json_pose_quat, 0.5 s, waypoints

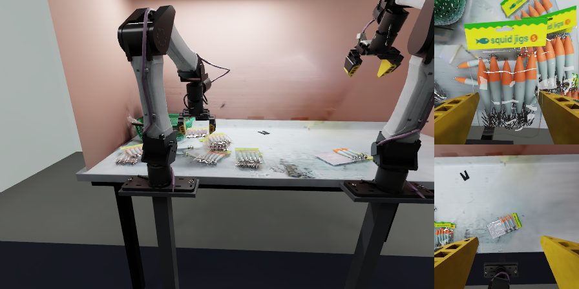R 280 -357 318, 46 -1 -89, 0 -100 2, 94. L 280 241 97, 22 0 -98, 9 -100 2, 90. Camera -519 126 329, 94 4 -33, 5 -100 0
{"right": {"position": [0.280, -0.357, 0.318], "rotation": [0.008, 0.972, 0.002, 0.236], "gripper": 0.094}, "left": {"position": [0.280, 0.241, 0.097], "rotation": [0.005, 0.993, 0.044, 0.110], "gripper": 0.090}}

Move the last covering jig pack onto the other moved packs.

{"right": {"position": [0.281, -0.357, 0.318]}, "left": {"position": [0.303, 0.184, 0.104], "rotation": [-0.014, 0.987, 0.106, 0.123], "gripper": 0.050}}
